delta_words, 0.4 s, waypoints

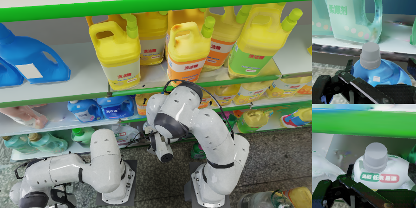R -7 1208 502, -21 62 76, 97 2 25, 88. L -661 1428 234, -31 32 89, 94 0 33, 88. Camera 1138, 1 87 49, 100 -1 0

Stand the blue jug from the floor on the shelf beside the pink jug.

R down 1 close 1 L left 5 down 4 away 2 tipaway 0 open 1
